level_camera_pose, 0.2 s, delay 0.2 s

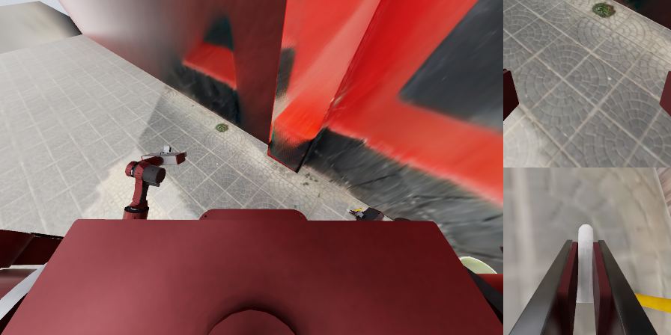R 684 996 255, -20 76 62, 74 -30 60, 8. L -420 610 473, -1 67 74, 100 0 2, 92. Base. Camera 1059, -1 84 53, 100 1 0
R671749314480576562574470560008 L395653368499567574600500502092 B500500500

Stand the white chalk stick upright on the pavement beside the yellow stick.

R672749312484579560554456572000
